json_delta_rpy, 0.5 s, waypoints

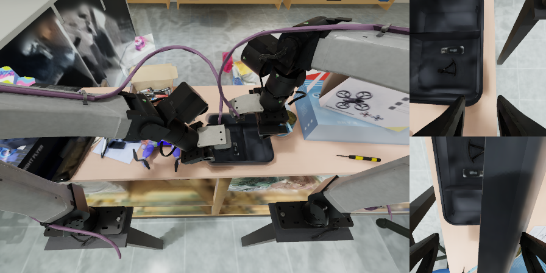R 221 -171 167, 11 -1 -99, 99 4 11, 85. L 157 -28 113, 6 -59 -81, -100 -1 -7, 32. Camera -87 -1 558, 56 -2 -83, -3 -100 1

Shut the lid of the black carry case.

{"right": {"position": {"x": -5.3, "y": 0.1, "z": -3.6}, "rotation": {"roll": 0.0, "pitch": -0.6, "yaw": -0.3}}, "left": {"position": {"x": -10.7, "y": 57.8, "z": 42.9}, "rotation": {"roll": 1.4, "pitch": 2.1, "yaw": -1.2}, "grip": 0.37}}
